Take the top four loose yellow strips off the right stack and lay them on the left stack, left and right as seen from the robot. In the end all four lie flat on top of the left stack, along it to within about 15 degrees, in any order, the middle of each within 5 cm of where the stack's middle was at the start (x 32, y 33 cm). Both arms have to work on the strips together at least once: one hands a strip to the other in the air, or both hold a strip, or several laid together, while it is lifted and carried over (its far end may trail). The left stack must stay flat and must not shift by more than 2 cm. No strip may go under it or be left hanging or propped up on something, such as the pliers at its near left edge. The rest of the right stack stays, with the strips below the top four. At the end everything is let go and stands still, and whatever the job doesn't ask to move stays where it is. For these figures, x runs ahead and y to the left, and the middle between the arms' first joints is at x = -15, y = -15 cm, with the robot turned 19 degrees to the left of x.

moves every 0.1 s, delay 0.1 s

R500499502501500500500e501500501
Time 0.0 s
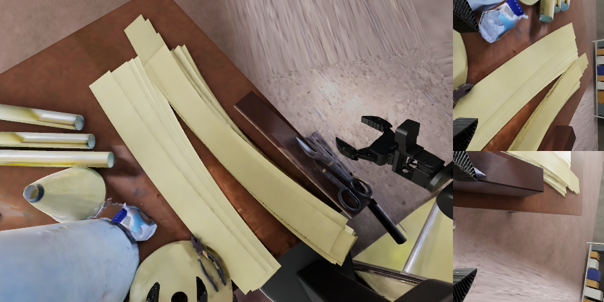C578 R590697309450557565579500561106e669649200 L460698201490557581599499513105e542638113

R498495509505499498500e502501506
R496491518510498496500e504502512
R492484526515497496500e506503518
R488477530520496495500e509503524
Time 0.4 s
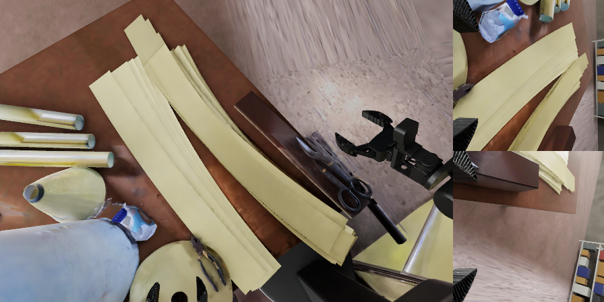C578 R589693314451552570578491561106e670649203 L460698201490557581599499513105e542638113

R483470531524494493500e510502529
R476464528527492493500e510501534
R469458523530489493500e511500537
R463455512532486493500e512497540
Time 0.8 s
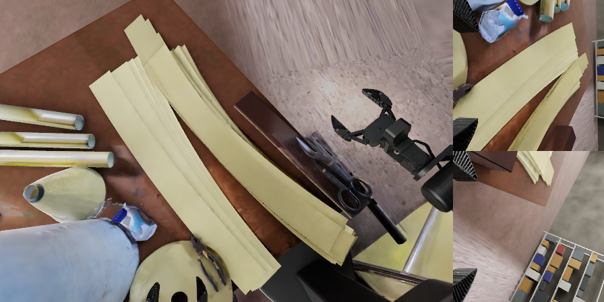C578 R580677328447524581569457558106e675649216 L460698201490557581599499513105e542638113

R458455499534483494500e512494542
R455460484534480494500e512491543
R456470469533477494500e512488543
R460481455531474494500e511485542
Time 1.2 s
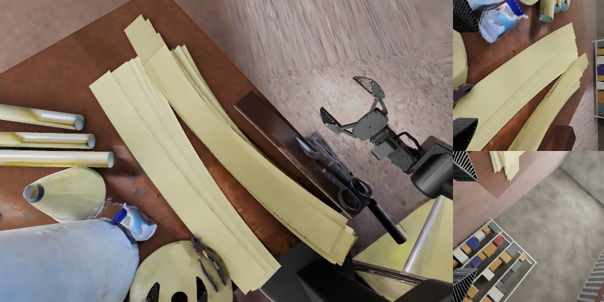C578 R563659322427491567550425544106e680646232 L460698201490557581599499513105e542638113

R469496444528472493500e511482540
R481511437525470491500e511479538
R495525436521470490500e511477535
R510535439517471489500e509477532
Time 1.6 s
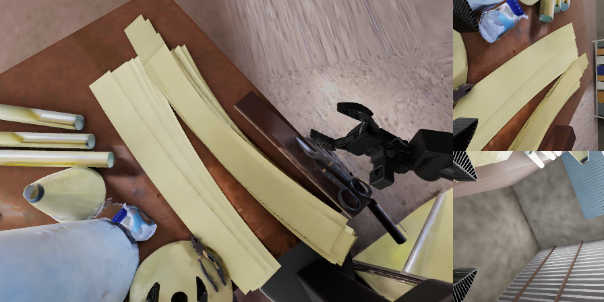C578 R554659300407482531528409530106e684640246 L460698201490557581599499513105e542638113

R523542444513472488500e509476528
R533544453509475487500e508477524
R540542463506478487500e507478520
R542536471504482488500e506481516
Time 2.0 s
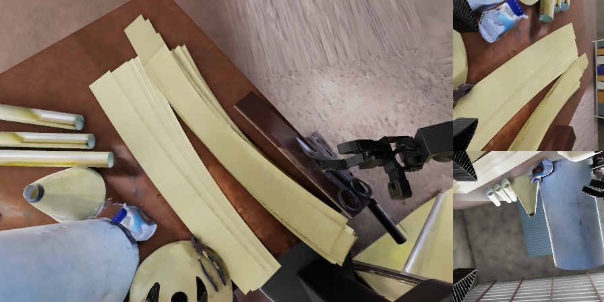C578 R563675277401496490502402520106e688631256 L460698201490557581599499513105e542638113

R538530481502487490500e505484512
R530521487501490492500e503488509
R519512494500494495500e502492505
R508504499e501496502
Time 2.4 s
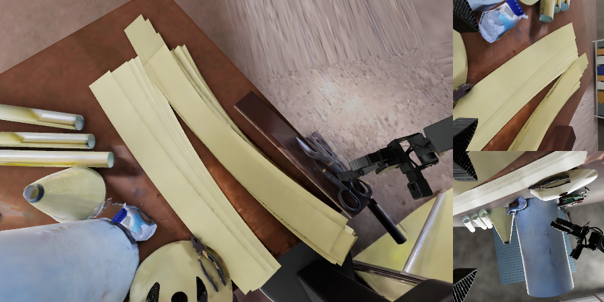C578 R577686268405509472486402516106e690625261 L460698201490557581599499513105e542638113

R502502500
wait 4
L500501500e500500500
L501504501498501502500e500500500
L501508503496503505500e499500500
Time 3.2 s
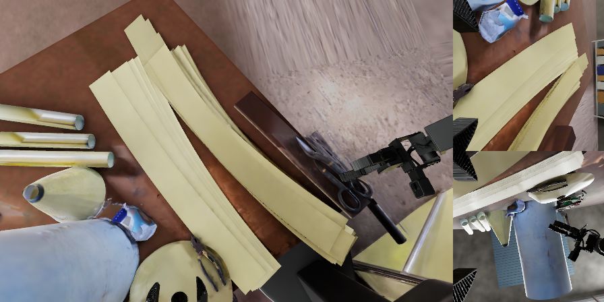C578 R578687268405509471486402516106e690625261 L460698200490558581599501512105e542638113

L503510505495504507500e498499499
L504513507494505509500e498499499
L507515509492507511500e498499499
L510516511491510513500e497499499
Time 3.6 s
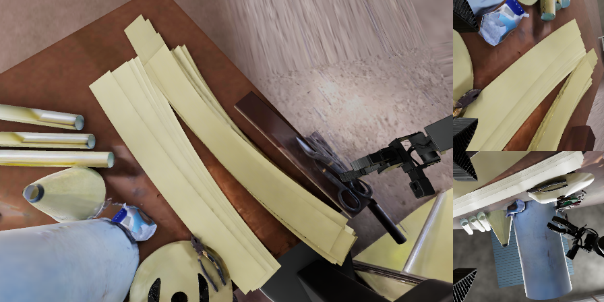C578 R578687268405509471486402516106e690625261 L461703202487563576599513506105e541638113

L513515514492512515500e497498498
L515515517492513516500e497498498
L520514519493515517500e496498498
L525512523494517518500e497498498
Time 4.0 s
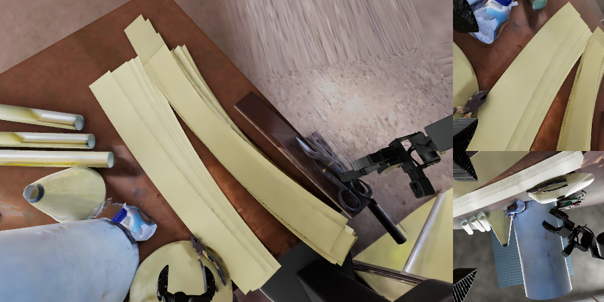C578 R578687268405509471486402516106e690625261 L466710208483569570591539484105e540638112

L532512525494519518500e497498498
L539510528496521518500e496498498
L546508529498523518500e496497497
L554508528499525517500e496497497
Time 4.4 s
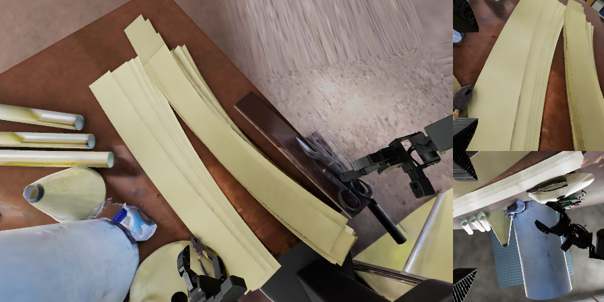C578 R578687268405509471485402516106e690625261 L479714219483569570568560457105e538637111

L562507526500526516500e497497498
L568507523501527514500e497497497
L575506519502528512500e497497497
L579505514503529511500e497497497
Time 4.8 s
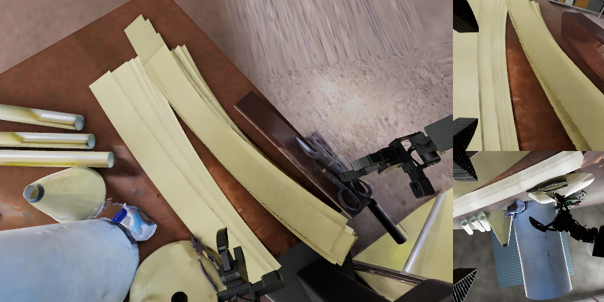C578 R578687268405509471485402516106e690625261 L505717228496566575532572439105e537636110

L582504508504529510500e497496497
L582504501504528508500e497496497
L582504494504527506500e498496497
L580503488504526505500e498496497
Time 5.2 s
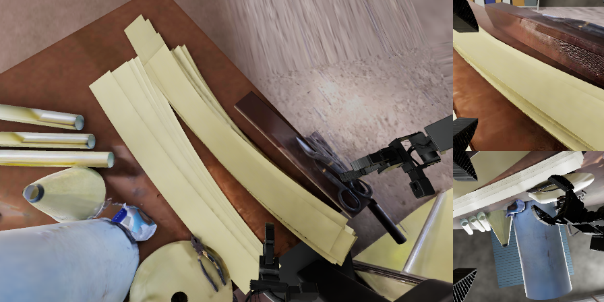C578 R578687268405509471485402516106e690625261 L533718229516562576500577437105e536635110

L575502483504525503500e498496497
L569501480503523502500e498497497
L560501478502520502500e498497498
L553500477502518501500e499497498
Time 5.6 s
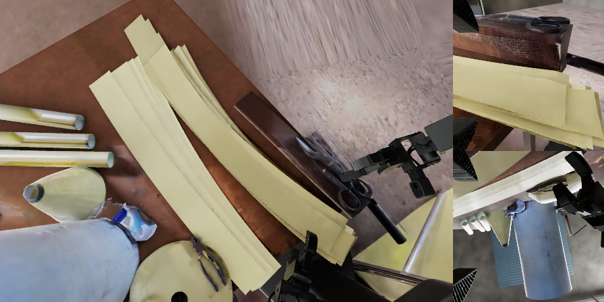C578 R578687268405509471485402516106e690625261 L565720221540560569472580447105e535633109

L544500478502515500500e499497498
L534500482502512500500e499498499
L525499486501509500500e499499499
L515499492500505500500e499499499
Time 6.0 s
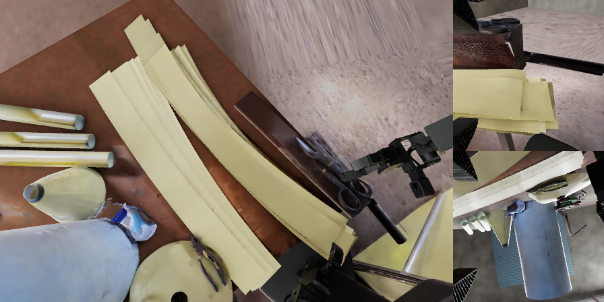C578 R578687268405509471485402516106e690625261 L579720213551559562463581454105e535632108

L506499497e499499500
L502499499
hold
hold
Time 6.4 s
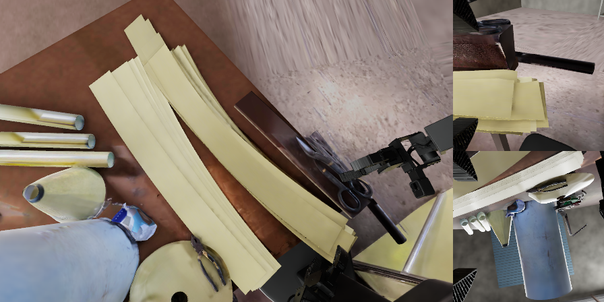C578 R578687268405509471485402516106e691623261 L580720213552559562462581455105e535632108

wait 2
R505501495501501497500
R510503491502502495500
R518505480503502492495
R523506474503503489500
R519504476501502491500
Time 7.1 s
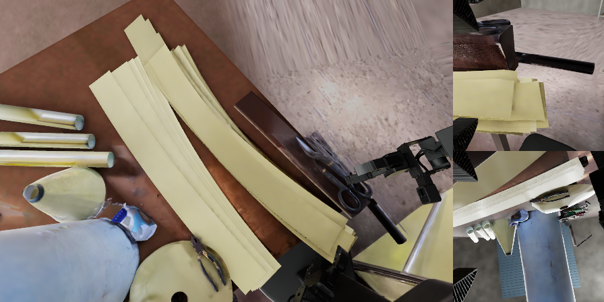C578 R584689264405522476475404512103e696614261 L580720213552559562462581455105e535632108

R519504475501502491500
R522505475503504489500
R525506470502503488500
R526507466501502488500
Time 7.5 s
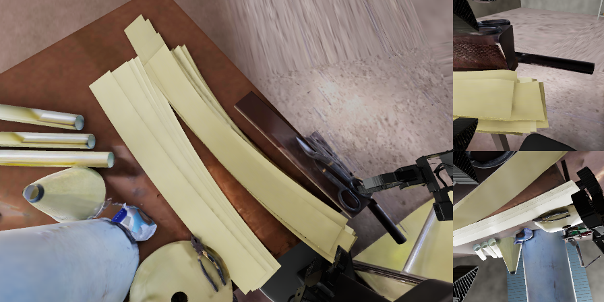C578 R593691255408536482462408509101e700599263 L580720212552559562462581455105e535632108

R526507468502503488500
R525506468502503488500
R526505467502503488495
R526505468502504488495
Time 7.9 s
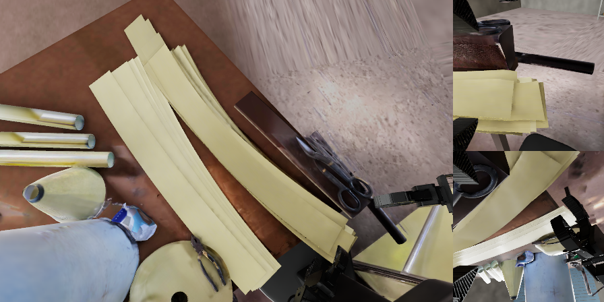C578 R603694245415552489447415506100e699588267 L581720212552559562462581455105e535632108

R525506469501504488500
R523511470502504488500
R523515472503505487500
R517513476501505489500
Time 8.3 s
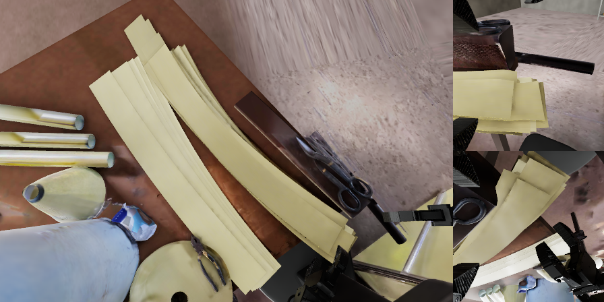C578 R613699236426567498433426504096e700587266 L581720212552559562462581455105e535632108

R510519481500504490500
R506529486502504490500
R505529488503504491500
R504531490502504491500
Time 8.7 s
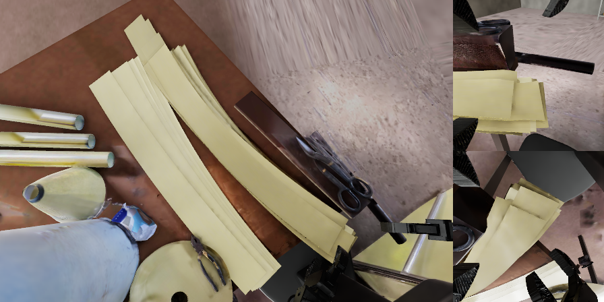C578 R616709230437577503423436505096e703596258 L581720212552559562462581455105e535632108

R501534492502504491500
R499536495503504491500
R498522498502503495500
R497523499501502497500
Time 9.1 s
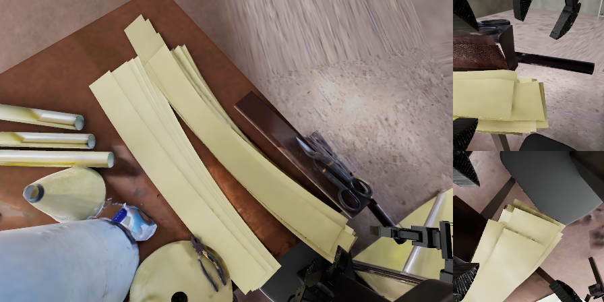C578 R617721227446584508416446507096e705608247 L581720212552559562462581455105e535632108

R498530499501501496500
R498531500502502496500
R498519502502502498500
R498516501
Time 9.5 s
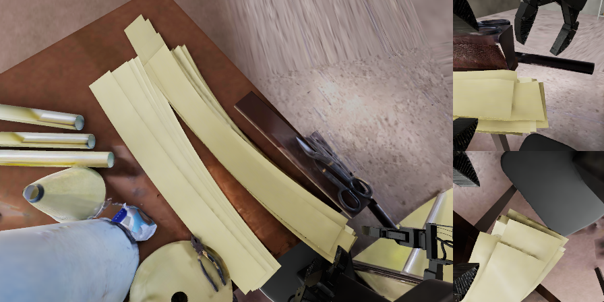C578 R617732227451586511414450508096e704616241 L581720212552559562462581455105e535632108

R498516502
R498516503
R497513503
R498510502
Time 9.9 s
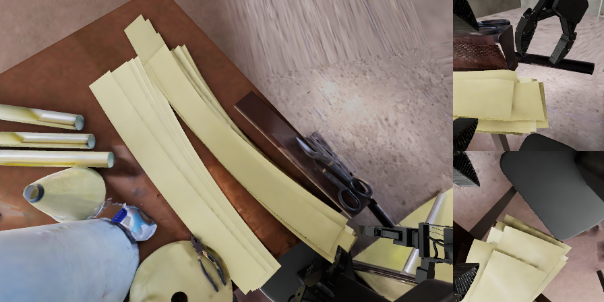C578 R616738227451586511414450508096e703620239 L581720212552559562462581455105e535632108

R498507502
R498507502
R498507501
R498508501
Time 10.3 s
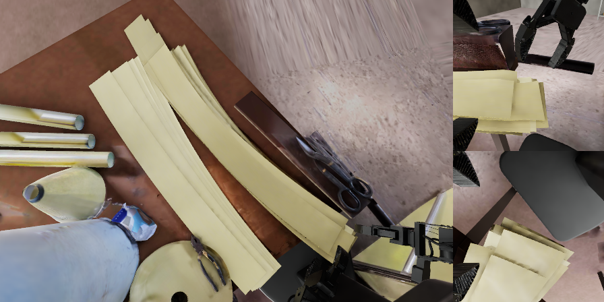C578 R616740227451586511414450508096e702622238 L581720212552559562462581455105e535632108

R498508501
R498504502
R499501501
hold
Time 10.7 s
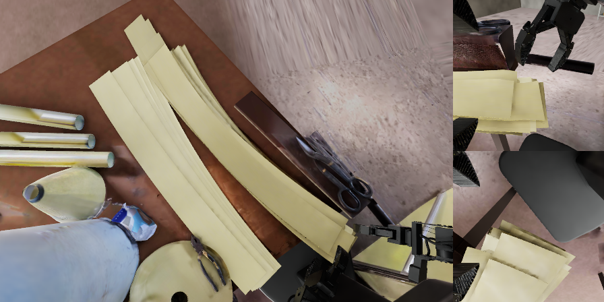C578 R616742227451586511414450508096e701623237 L581720212552559562462581455105e535632108

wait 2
R499503500
R499506500
R500506500
R500506500
